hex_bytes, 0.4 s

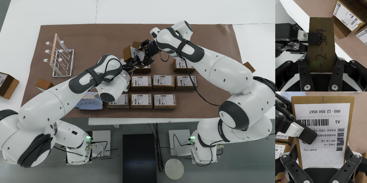R -7 895 573, -71 70 -8, -11 -1 99, 88. L -31 873 552, 32 42 85, -70 71 -9, 55. Camera 1135, -1 93 37, 100 1 0

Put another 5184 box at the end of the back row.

8008028047F87F780077A8097FE7FD8058097FFD4B
